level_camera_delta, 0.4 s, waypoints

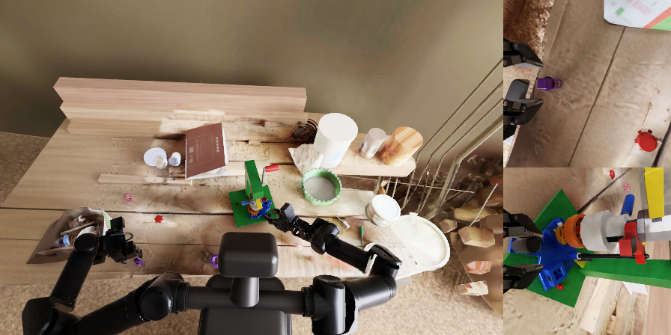R 117 1221 542, -65 50 57, 66 1 75, 37. L -485 1184 319, 0 100 0, 94 0 35, 45. Camera 1276, 2 83 56, 100 -2 0

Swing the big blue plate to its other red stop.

R512499511501498499499 L500500500500500500499
